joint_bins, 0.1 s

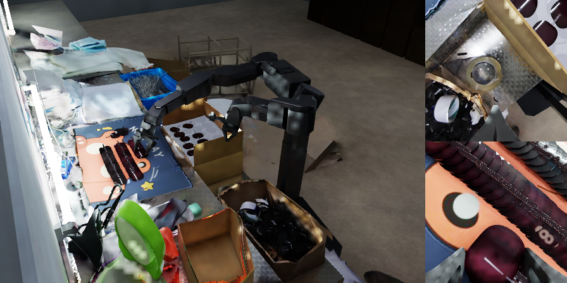R joints -83 1 109 -19 -88 25 36, 726 -42 38, 50 30 -81, 71 -68 18, 56. L joints 115 -51 -113 124 109 34 -64, 374 188 169, 17 -13 -98, -57 -82 1, 0. Camera 914 1482 1116, -28 -78 -56, -94 34 0

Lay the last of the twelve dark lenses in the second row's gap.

128 128 128 129 128 129 128 134 128 128 128 128 128 128 128 0
